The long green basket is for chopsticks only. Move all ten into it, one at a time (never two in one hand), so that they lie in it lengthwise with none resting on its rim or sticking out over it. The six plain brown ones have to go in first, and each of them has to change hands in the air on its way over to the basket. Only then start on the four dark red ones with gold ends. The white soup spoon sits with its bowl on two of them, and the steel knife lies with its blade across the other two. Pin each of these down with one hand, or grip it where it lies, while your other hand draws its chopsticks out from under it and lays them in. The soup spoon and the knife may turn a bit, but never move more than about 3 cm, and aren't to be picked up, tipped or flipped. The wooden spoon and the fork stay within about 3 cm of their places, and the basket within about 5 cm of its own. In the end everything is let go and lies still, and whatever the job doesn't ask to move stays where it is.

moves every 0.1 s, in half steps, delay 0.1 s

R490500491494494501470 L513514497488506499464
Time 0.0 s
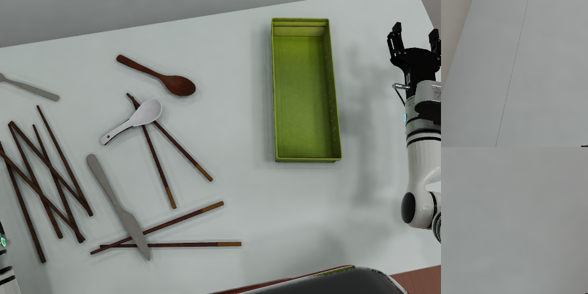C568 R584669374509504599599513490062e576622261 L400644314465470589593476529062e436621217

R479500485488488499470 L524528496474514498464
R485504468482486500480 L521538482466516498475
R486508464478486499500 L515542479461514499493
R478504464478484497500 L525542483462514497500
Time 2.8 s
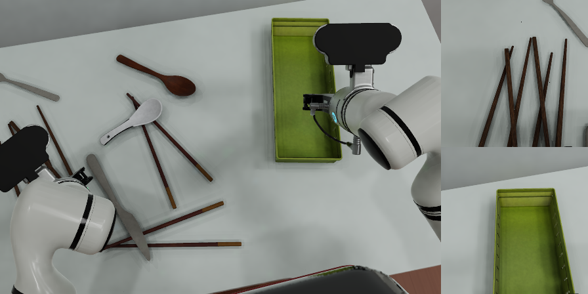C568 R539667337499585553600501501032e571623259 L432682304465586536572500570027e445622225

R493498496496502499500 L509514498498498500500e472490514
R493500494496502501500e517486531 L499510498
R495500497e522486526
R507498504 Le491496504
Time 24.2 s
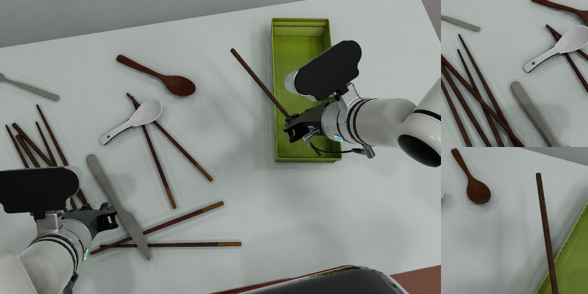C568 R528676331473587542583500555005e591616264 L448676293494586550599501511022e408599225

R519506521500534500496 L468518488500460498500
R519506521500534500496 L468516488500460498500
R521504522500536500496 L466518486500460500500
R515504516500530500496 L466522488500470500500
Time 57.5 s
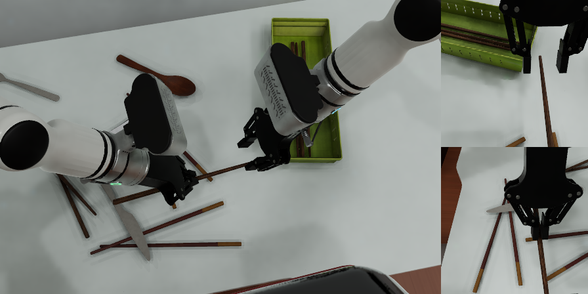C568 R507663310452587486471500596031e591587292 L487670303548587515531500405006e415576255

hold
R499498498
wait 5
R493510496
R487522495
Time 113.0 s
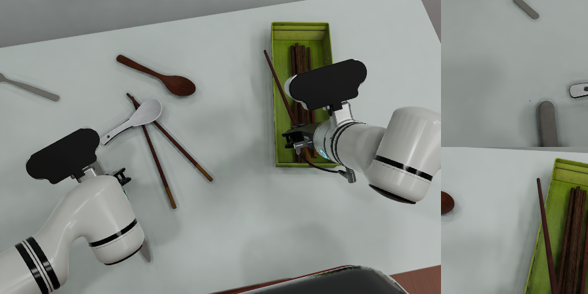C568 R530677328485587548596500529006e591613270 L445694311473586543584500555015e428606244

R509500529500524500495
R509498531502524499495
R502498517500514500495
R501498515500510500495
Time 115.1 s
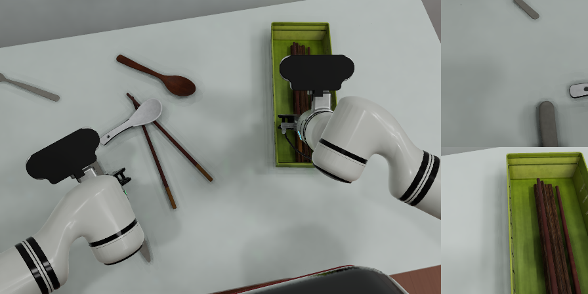C568 R533689338501587550600500499006e579616271 L445694311473586543584500555015e428606244

R503502505502498500510
R503498505502500500507
hold
hold
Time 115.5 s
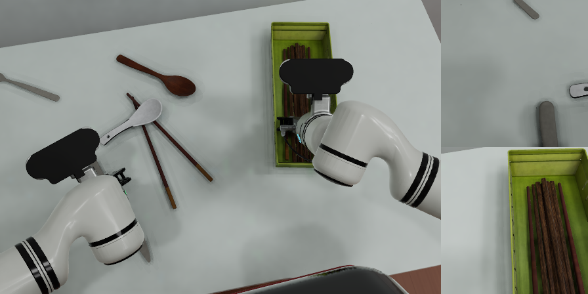C568 R533690338500587550600500499015e579616271 L445694311473586543584500555015e428606244

hold
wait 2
R502488500 L500500500500500500514
R502474500 L500500500500500500509
R500456500 L500498500500500500518
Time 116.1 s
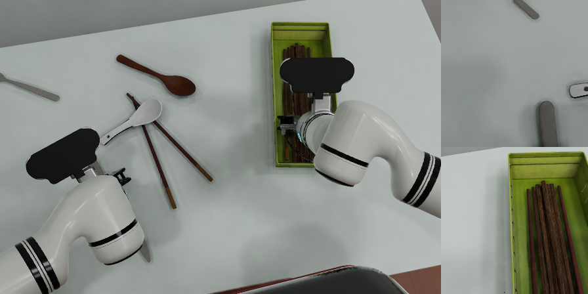C568 R533688338500586550600501499015e580616272 L445694311473586543584500555019e428606244

R498444500 L500496500500500500511
R479446495500488500506 L506480491498500500508
R462454487500480500506e500480525 L510462484
R451476482500476500500 L509444488500502500500
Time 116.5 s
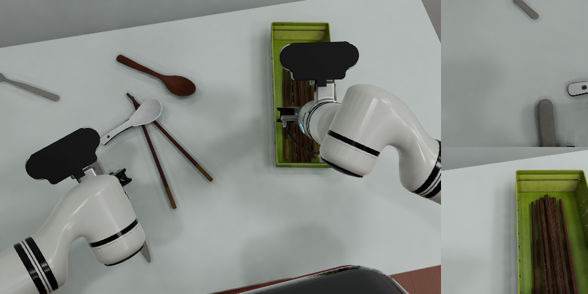C568 R531680338498586550600500502016e580614274 L445693310473587542584500555033e428606244

R447492481500474498500 L502434490
R444500478500472500500 L499448504500516502495
R437500478500472502500 L499466512497530503495
R440504477500472500500 L494482517497536503500
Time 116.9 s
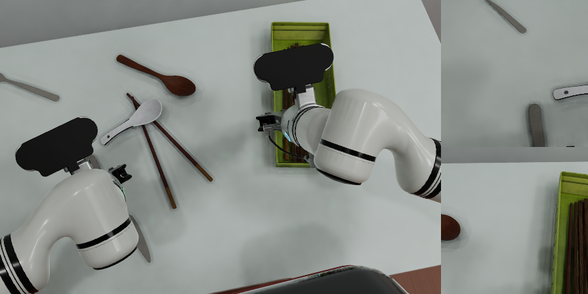C568 R520677333489586549597500523020e579612277 L448681308476587543588501547031e423602245

R440504477500472500500 L495490519497538503500
R438504475498472501500 L493494519497536503500
R440502477498472500500 L497494522497536503500
R440502477500472500500 L497494522497536503500
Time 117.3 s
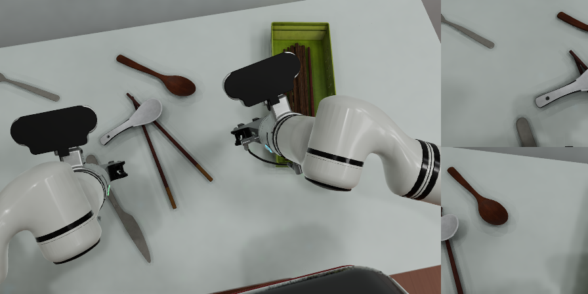C568 R508677329479587546591500542020e577611279 L448680312487588546598504521029e416595245

R438502477500472502500 L493494521499536504500
R440504475500474502500 L493494519499536504500
R440506475500474500500 L493494519499536504500
R438516475500476500500e472488514 L495492521499536504500
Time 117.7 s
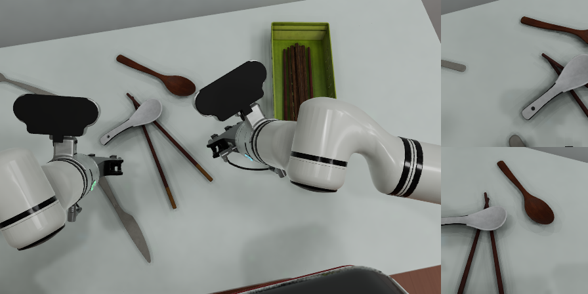C568 R497678325471586541581500558020e573610281 L448679316498588547600507493029e411588245

R440524477500478500500e469490511 L495492521499536504500
R453532482500486500500 L494492523499536504500
R463536485500494502500 L494490523500536502500
R475532486 L496490524500534502500
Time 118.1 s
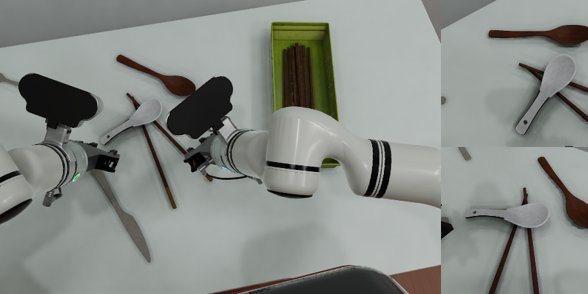C568 R487684321466586537574500568020e568609282 L448678319508589545593509465029e409581247

R482524489e481496502 L496490524501534502500
R491512494e489490510 L498490524501534502500
R496500501 L498492524501532502500
L500498525501532502500
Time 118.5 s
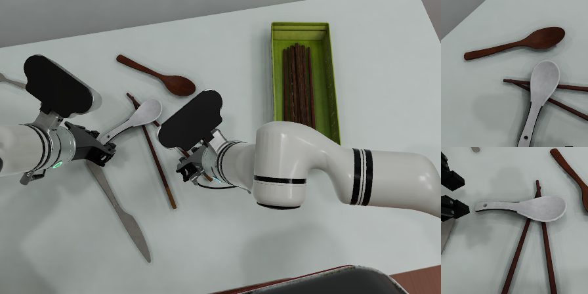C568 R484688319465586537573500568020e565609282 L448677323517589542579512440029e409576249

L503506523500528502500
L505510514498518500500
Re497486514 L507512506498508500500
Re496484516 L505514503
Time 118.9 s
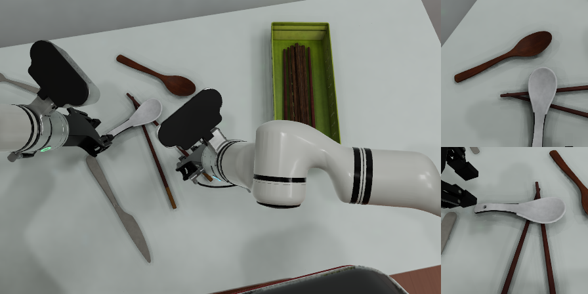C568 R484688319465586537573501568020e565608282 L447678327523589539567515427029e412578251

R499498504 L505514505
L504514507500502498500
L504514507
L503512503498502500500
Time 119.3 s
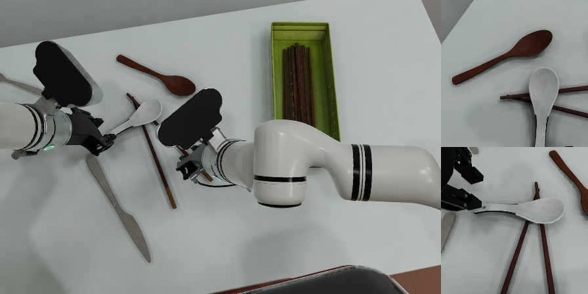C568 R484688320465586537573500568020e565607283 L447680329523589539566515426029e414581252

L504506499
Re498490510 L504500501
Re498490508
R501498504
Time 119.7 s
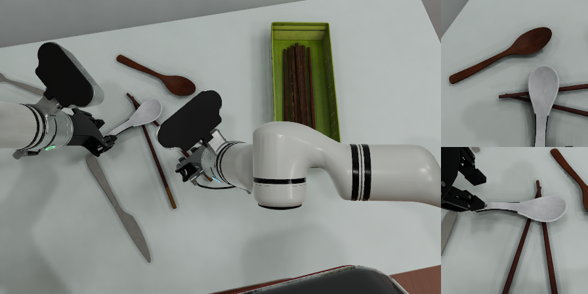C568 R483688319465586537573500568020e565606284 L447681329523590538565514425029e415582253

hold
hold
hold
hold
hold
